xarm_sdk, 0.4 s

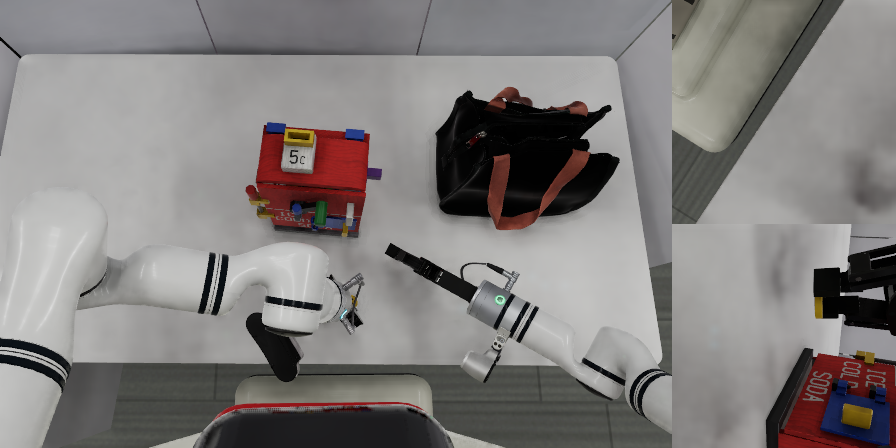R 301 -108 91, 53 80 -28, -3 35 94, 23. L 226 -25 52, 6 -18 -98, 85 53 -4, 23. Camera 147 -11 866, 25 0 -97, -1 -100 0
right.set_servo_cartesian([300.9, -107.7, 90.9, 106.8, 12.0, 149.8])
right.set_gripper_position(329)
left.set_servo_cartesian([225.8, -25.5, 51.7, -177.7, 10.6, 122.7])
left.set_gripper_position(325)

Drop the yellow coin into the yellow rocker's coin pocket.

right.set_servo_cartesian([297.9, -78.4, 96.4, 110.9, 13.6, 165.8])
right.set_gripper_position(280)
left.set_servo_cartesian([238.6, -8.6, 61.7, -172.5, 16.9, 136.3])
left.set_gripper_position(0)
